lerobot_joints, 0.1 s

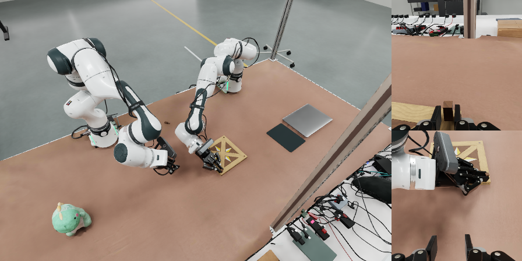R joints 30 9 -18 -127 54 127 -119, 510 -282 191, -5 61 -79, 100 8 -1, 38. L joints -70 71 17 -64 68 121 -127, 583 -37 30, 89 27 -36, 29 -96 -2, 20. Camera 1061 -512 1104, -56 36 -75, 53 85 1
{"right_j1.pos": 30.5, "right_j2.pos": 8.9, "right_j3.pos": -18.5, "right_j4.pos": -126.9, "right_j5.pos": 54.0, "right_j6.pos": 126.8, "right_j7.pos": -118.7, "right_grip.pos": 43, "left_j1.pos": -70.2, "left_j2.pos": 71.3, "left_j3.pos": 16.8, "left_j4.pos": -63.8, "left_j5.pos": 67.6, "left_j6.pos": 121.5, "left_j7.pos": -126.8, "left_grip.pos": 22}

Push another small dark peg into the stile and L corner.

{"right_j1.pos": 30.5, "right_j2.pos": 8.9, "right_j3.pos": -18.5, "right_j4.pos": -126.9, "right_j5.pos": 54.0, "right_j6.pos": 126.8, "right_j7.pos": -118.7, "right_grip.pos": 43, "left_j1.pos": -69.7, "left_j2.pos": 72.3, "left_j3.pos": 16.4, "left_j4.pos": -62.3, "left_j5.pos": 67.3, "left_j6.pos": 121.9, "left_j7.pos": -126.8, "left_grip.pos": 42}
